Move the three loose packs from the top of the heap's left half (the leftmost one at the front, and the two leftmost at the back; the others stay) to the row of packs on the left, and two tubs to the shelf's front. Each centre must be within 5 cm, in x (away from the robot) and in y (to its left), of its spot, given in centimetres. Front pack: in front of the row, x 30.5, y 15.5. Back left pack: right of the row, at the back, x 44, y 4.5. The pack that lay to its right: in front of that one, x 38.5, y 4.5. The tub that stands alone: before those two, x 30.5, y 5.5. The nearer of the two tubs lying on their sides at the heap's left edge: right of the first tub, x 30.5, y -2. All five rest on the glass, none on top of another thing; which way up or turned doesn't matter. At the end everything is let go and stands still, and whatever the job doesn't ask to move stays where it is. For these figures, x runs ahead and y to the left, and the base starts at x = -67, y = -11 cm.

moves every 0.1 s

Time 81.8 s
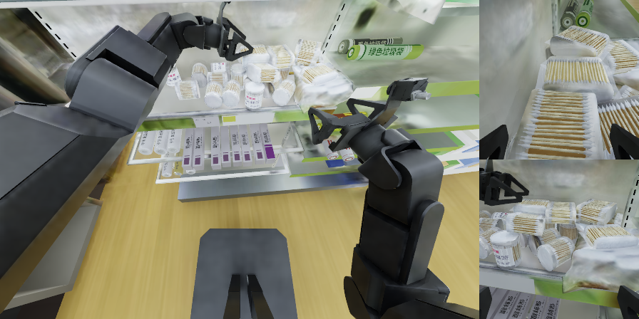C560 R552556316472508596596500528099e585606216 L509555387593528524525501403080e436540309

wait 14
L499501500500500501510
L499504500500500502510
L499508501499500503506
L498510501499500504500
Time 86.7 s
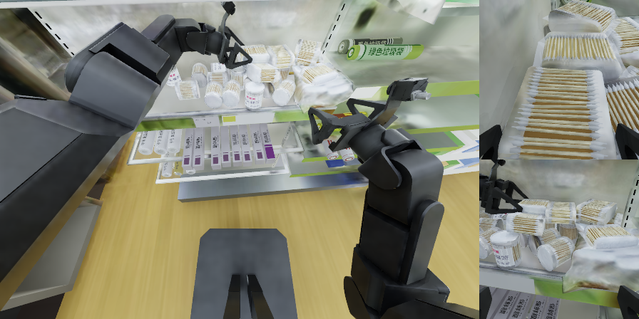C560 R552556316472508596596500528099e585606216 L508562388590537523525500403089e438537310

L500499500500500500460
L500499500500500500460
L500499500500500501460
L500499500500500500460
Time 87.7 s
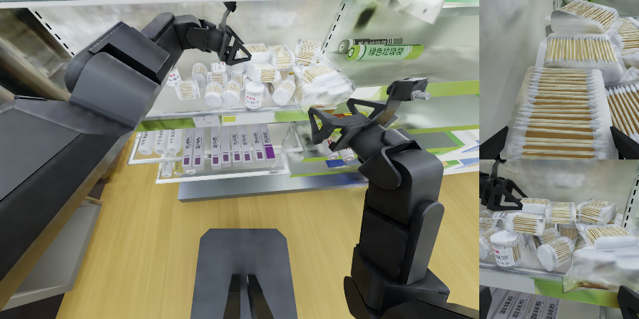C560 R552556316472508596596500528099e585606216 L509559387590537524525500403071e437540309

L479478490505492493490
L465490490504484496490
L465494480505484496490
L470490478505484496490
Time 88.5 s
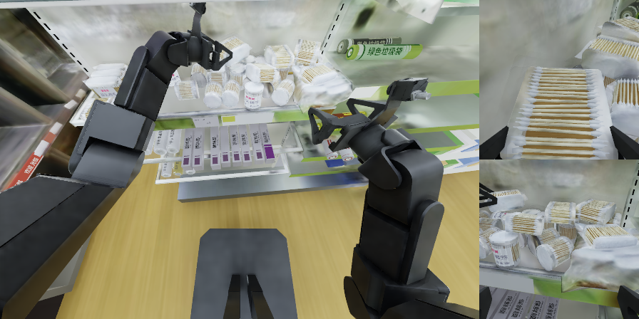C560 R552556316472508596596500528099e585606216 L488557381571528565568501426071e419571287

L470491480505483499490
L469490480505483498490
L470491479504483498490
L468493480504482499490
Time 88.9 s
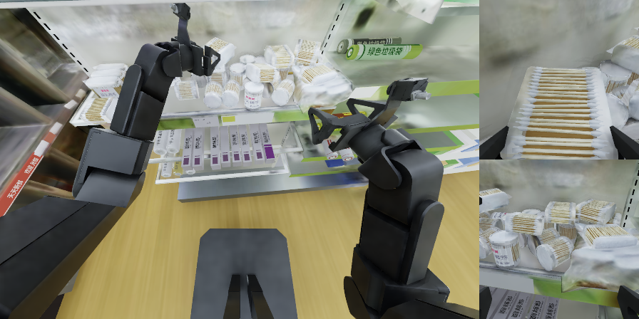C560 R552556316472508596596500528099e585606216 L477556376551525582585501447071e417581277

L469491479504483499490
L469493478504483499490
L468493478504483499490
L468495478503483499490
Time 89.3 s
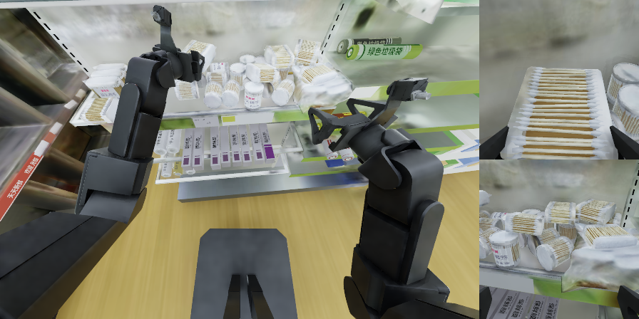C560 R552556316472508596596500528099e585606216 L464556370528523593596502471071e417587269

L467495478503483499490e505516477
L467495477503483498490e507516478
L482495483502490498490
L482496483502491499490
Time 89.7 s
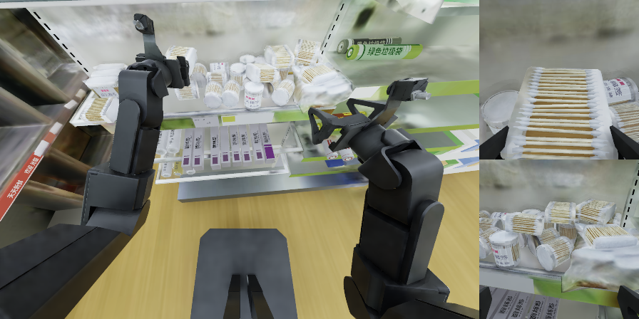C560 R552556316472508596596500528099e585606216 L453557365508522597600503491071e418592262

L471495482503486499490
L479498483502490498490
L480500483501490499490
L472497481502485499490
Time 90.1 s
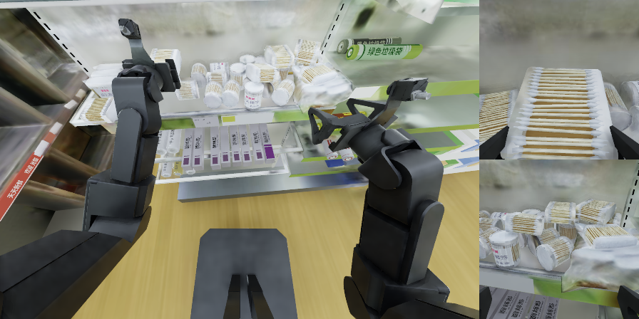C560 R552556316472508596596500528099e585606216 L442557360490520597599503510071e419594259

L478497484502489498490
L480500484501490498490
L471500481501486499490
L477499483502489499490
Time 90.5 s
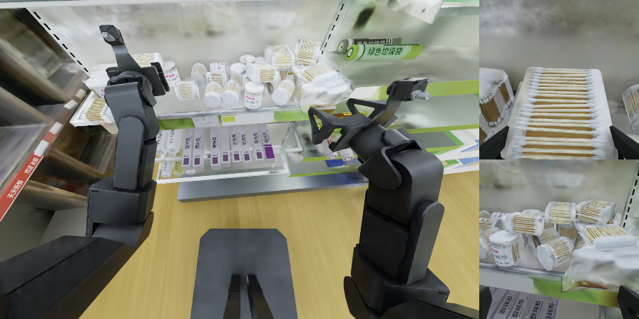C560 R552556316472508596596500528099e585606216 L432559355473520594596502527071e421597255

L485513488498493498490
L487524490496493497490
L486524492496494498490
L492530496494497498490
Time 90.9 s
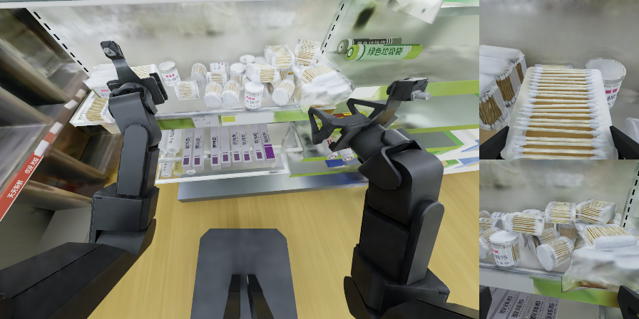C560 R552556316472508596596500528099e585606216 L429565352467524591594501533071e422599251

L494530499493498497490
L496531499493499497490
L497520499496499498490
L496516498
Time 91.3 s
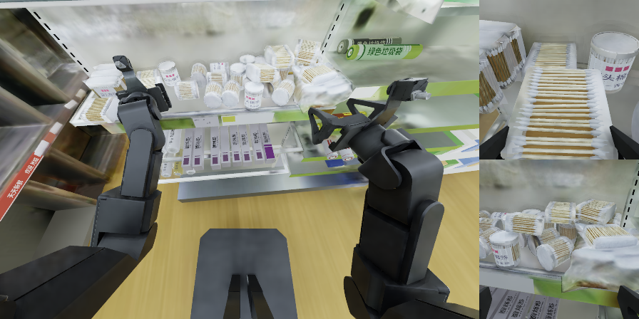C560 R552556316472508596596500528099e585606216 L428573353467530590594501534071e423600249

L496516499499499499490
L496520498497500498490
L496516498497499499490
L495508500
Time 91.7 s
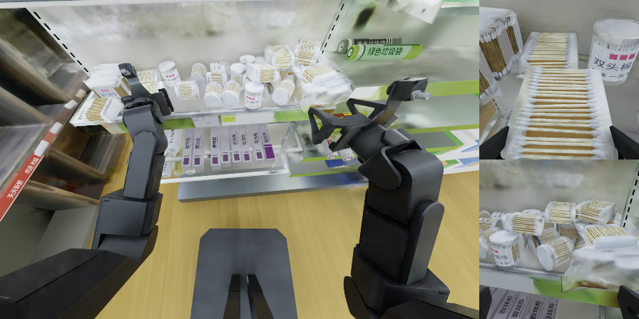C560 R552556316472508596596500528099e585606216 L428578354468532589594501534071e423601248

L496505504
L496503506
L497504506
L496503507
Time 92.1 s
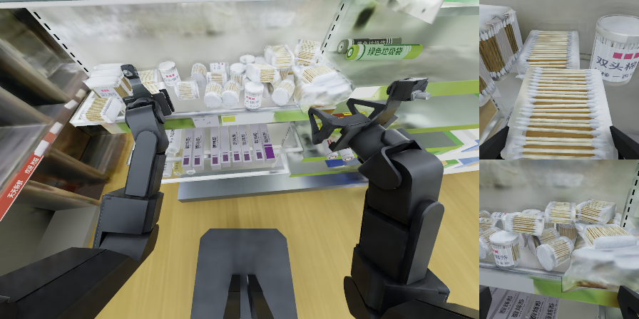C560 R552556316472508596596500528099e585606216 L428579355467532589594501535071e424601248

L497504506
L497504503
L498504501
L498504500
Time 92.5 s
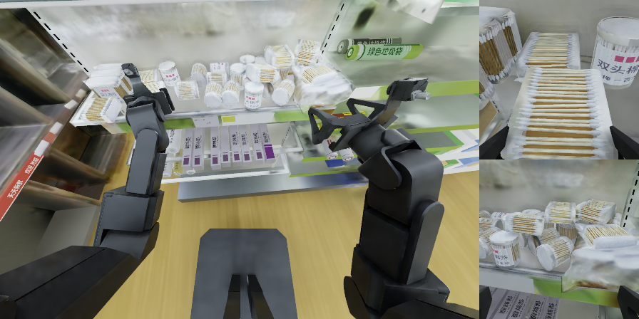C560 R552556316472508596596500528099e585606216 L427579356467531589594501535071e424600249

L498503500
L499503500
L498503500
L499503500
L499503500
L499502500
L499502500
hold
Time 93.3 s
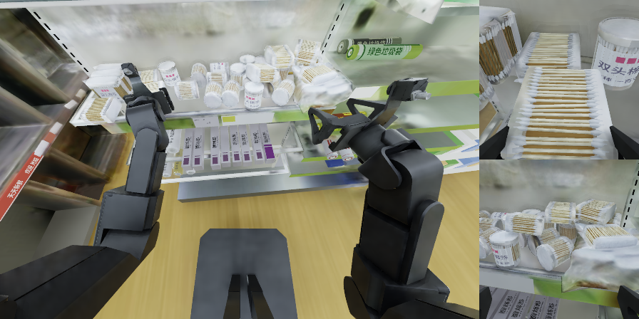C560 R552556316472508596596500528099e585606216 L427579357467532589594501535071e424600250

hold
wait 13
L500499500500500500516
L500499500500500500516
L500499500500500500515
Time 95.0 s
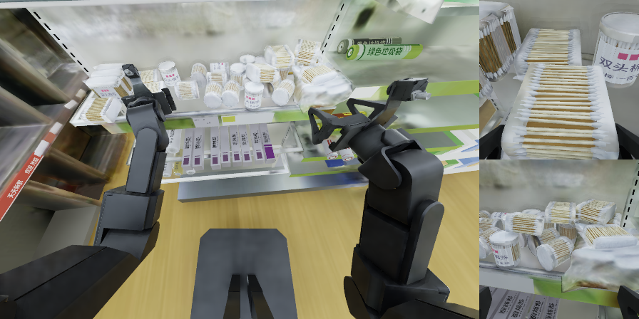C560 R552556316472508596596500528099e585606216 L427581357467533588594501535083e424600250

L500495500
L501492499
L501492499
L501493499
L502482497
L503469495
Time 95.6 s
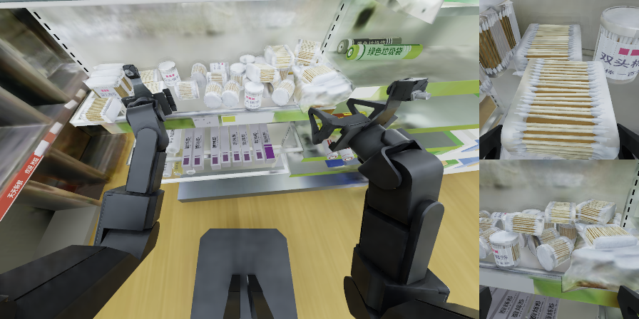C560 R552556316472508596596500528099e585606216 L427581356467536587594501535085e424600250

L503453495503501501500
L502442496504502501500
L500448503502509502500
L496460507500515503500
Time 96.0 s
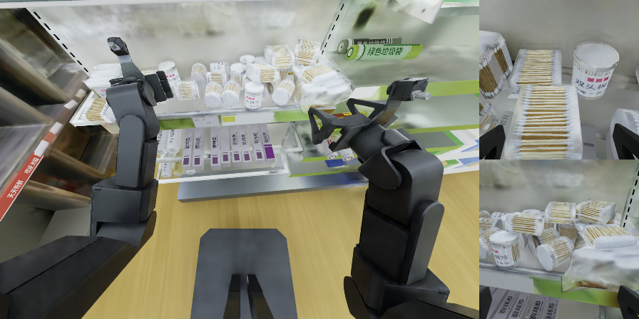C560 R552556316472508596596500528099e585606216 L432567356478538590597499525085e421596256

L489477510497515504500
L488483511497515504500
L489490514496515503500
L485497516494514503500
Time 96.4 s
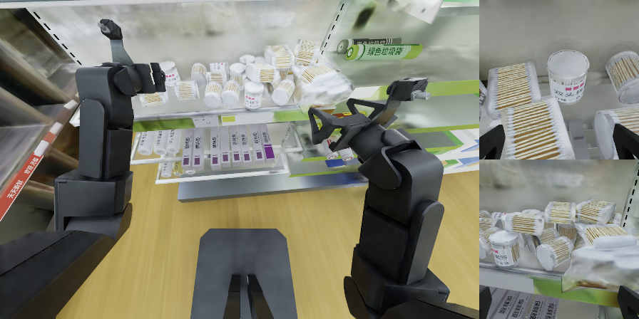C560 R552556316472508596596500528099e585606216 L433563359502543590600502497085e409589258

L483499517493514503500
L483499517494514503500
L482499517494514503500
L483501517493514502500
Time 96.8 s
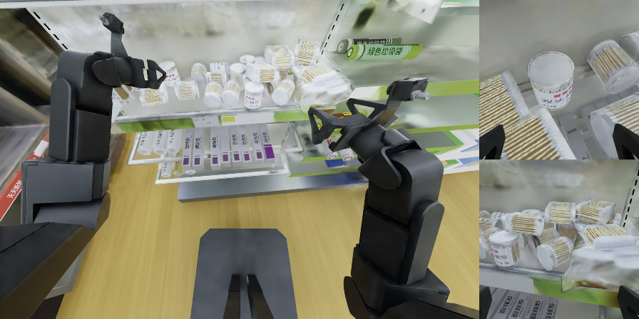C560 R552556316472508596596500528099e585606216 L433564364522549584597502474085e401581260

L483502518493514503500
L485504518493514503500
L485505516493512502500
L484504515493511502500
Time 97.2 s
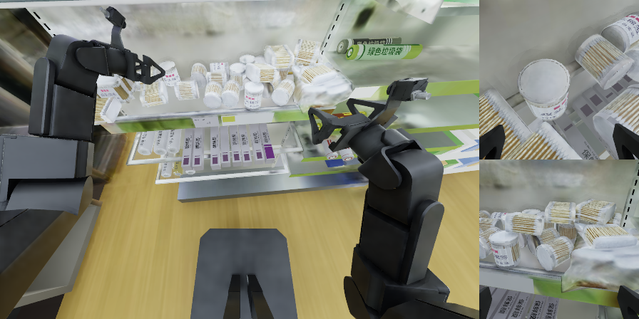C560 R552556316472508596596500528099e585606216 L433564370542556572586501449085e395571266

L485503510495505502500
L484502506497498502500
L489502500498498502500
L490502500
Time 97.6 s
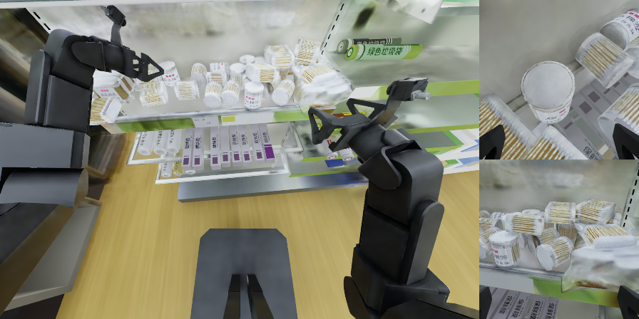C560 R552556316472508596596500528099e585606216 L432564372544557569584500446085e395568269

L491501500
L490501500
L492499500
L495499500
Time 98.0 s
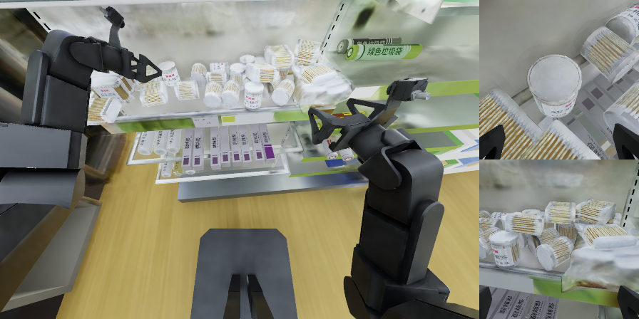C560 R552556316472508596596500528099e585606216 L430565372543559569585500447085e394567269

L499498501
L500497501
L499497501
L499497500
hold
